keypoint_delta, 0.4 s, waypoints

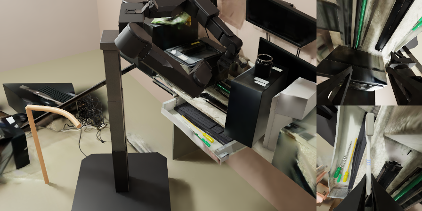R 229 1103 1713, 8 99 7, 55 -10 83, 10. L 375 942 1757, -19 94 27, -62 10 -78, 84. Base. Camera 1154, 0 56 83, 100 0 0

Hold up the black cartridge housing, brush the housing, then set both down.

R494480441564487542551479523 L500499502504499503498500496 B500500501
